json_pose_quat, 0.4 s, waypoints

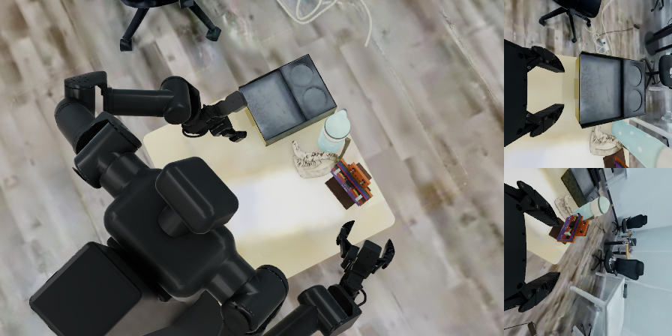R 373 -333 206, 79 21 -58, 27 -96 1, 105. L 364 192 61, 45 -17 -88, -34 -94 1, 80. Camera 9 -213 1981, 14 14 -98, 69 -72 0
{"right": {"position": [0.373, -0.333, 0.206], "rotation": [0.058, -0.879, -0.124, -0.456], "gripper": 0.105}, "left": {"position": [0.364, 0.192, 0.061], "rotation": [0.045, 0.955, -0.164, 0.244], "gripper": 0.080}}

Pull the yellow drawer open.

{"left": {"position": [0.396, 0.180, 0.045], "rotation": [0.046, 0.954, -0.168, 0.243]}}
